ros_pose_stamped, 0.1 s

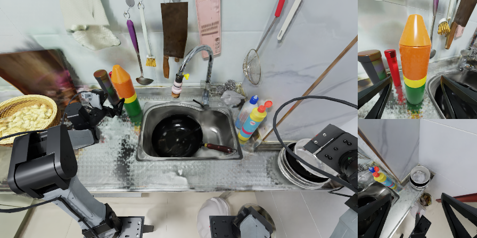R 128 -382 383, 48 -61 -64, -79 -62 0, 97. L 499 295 198, 92 -38 -4, -38 -92 3, 97. Camera 2 -18 695, 60 1 -80, 0 -100 -2
right_pose: {position: {x: 0.1280, y: -0.3817, z: 0.3831}, orientation: {x: 0.813, y: -0.397, z: 0.384, w: 0.185}}
right_gripper: {position: 0.0971}
left_pose: {position: {x: 0.4988, y: 0.2949, z: 0.1977}, orientation: {x: 0.710, y: -0.128, z: 0.677, w: 0.147}}
left_gripper: {position: 0.0967}

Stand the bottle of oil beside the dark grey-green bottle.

right_pose: {position: {x: 0.1280, y: -0.3819, z: 0.3832}, orientation: {x: 0.813, y: -0.397, z: 0.383, w: 0.186}}
right_gripper: {position: 0.0977}
left_pose: {position: {x: 0.5296, y: 0.2943, z: 0.2262}, orientation: {x: 0.690, y: -0.123, z: 0.703, w: 0.119}}
left_gripper: {position: 0.0975}
